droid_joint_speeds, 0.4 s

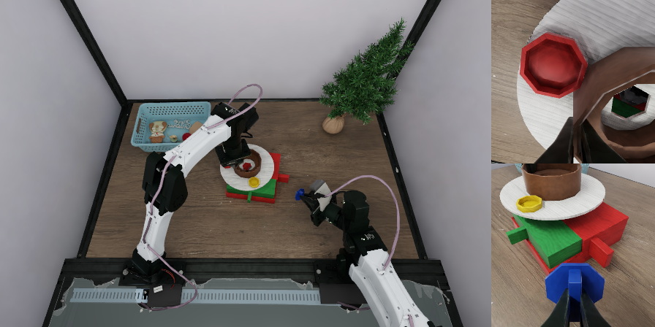R joints 10 24 8 -9 -31 -15, 209 -177 123, 66 65 -37, 70 -71 0, 7. L joints -38 124 118 -84 1 -57, 326 49 137, 0 0 -100, 33 -94 0, 5. Camera -168 -8 952, 52 2 -85, 0 -100 -2

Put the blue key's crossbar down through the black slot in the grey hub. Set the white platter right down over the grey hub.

[0.00, 0.00, 0.00, 0.00, 0.00, 0.00, 1.00, -0.05, 0.17, 0.25, -0.08, 0.00, -0.11, 1.00]
